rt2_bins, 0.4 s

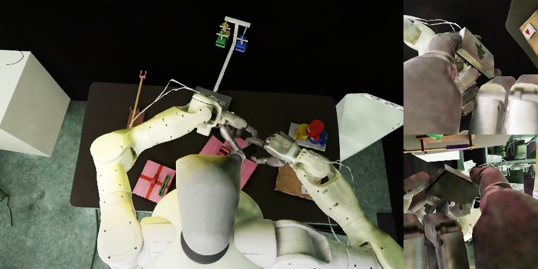R 329 -151 272, 11 74 -67, -79 -34 -51, 44, tips -35 -70 202, -32 -120 202, -15 -76 100, 4 -80 92, 22 -87 79. L 341 -130 270, -78 -38 -49, 58 -73 -37, 56, tips -40 73 198, -40 141 198, -12 79 98, 5 80 91, 25 86 80. Camera 5 4 1310, 34 2 -94, 4 -100 -1

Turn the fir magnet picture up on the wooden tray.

0 128 121 137 128 128 128 129 128 128 128 128 128 128 128 128 128 128 128 128 128 128 128 128 128 128 128 128 128 221 128 128 128 128 128 128 128 128 128 128 128 128 128 128 128
